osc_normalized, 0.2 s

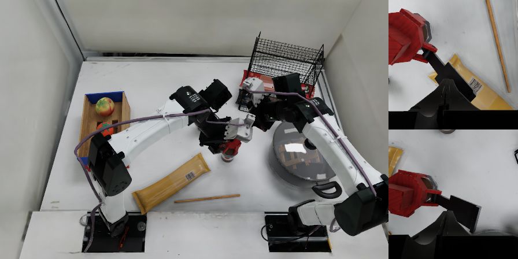R 295 -145 205, 41 55 -73, 79 -61 -2, 0. L 212 -33 191, -15 -53 -84, -98 22 4, 0. Camera -155 46 951, 49 -1 -87, 0 -100 1

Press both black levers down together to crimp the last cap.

[0.034, -0.053, -0.065, -0.005, 0.005, -0.005, 1.00, -0.033, 0.051, -0.050, -0.005, -0.004, 0.001, 1.00]
